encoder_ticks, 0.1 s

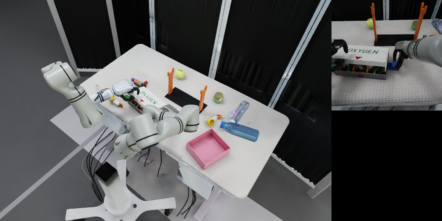R joints 67 -108 28 -103 6 84 -61, 346 -13 20, -20 57 -80, 98 4 -22, 28, tips -16 97 110, -32 121 134, -29 87 77, -41 86 60, -60 81 54. L joints -15 -92 2 -99 91 82 44, 319 175 96, 26 -56 -78, 80 -33 50, 42, tips 18 91 117, 42 125 140, 36 84 80, 49 85 63, 64 81 53. Camera -328 -574 1150, 50 40 -77, 63 -78 0
2806,821,2371,881,2113,3000,1355,28,-16,97,110,-32,121,134,-29,87,77,-41,86,60,-60,81,54,1874,1003,2074,920,3081,2977,2546,42,18,91,117,42,125,140,36,84,80,49,85,63,64,81,53

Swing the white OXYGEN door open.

2806,820,2373,885,2118,3001,1353,0,-16,96,110,-32,121,134,-29,87,77,-41,86,60,-60,81,54,1839,1079,2038,803,3031,2952,2588,50,18,91,116,42,124,140,36,84,80,49,85,63,64,81,53
